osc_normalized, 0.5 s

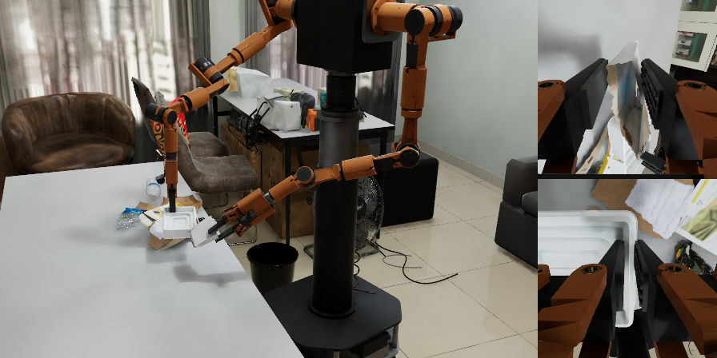R 549 -223 140, -2 -10 -99, -46 -88 10, 8. L 551 64 149, 71 -43 -56, 53 -19 82, 27. Base. Camera 1367 1445 910, -56 -76 -34, -81 59 0

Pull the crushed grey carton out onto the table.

[0.000, 0.000, 0.000, 0.000, 0.000, 0.000, 1.00, 0.114, 0.339, -0.111, 0.039, -0.022, 0.012, 1.00, 0.000, 0.000, 0.000]
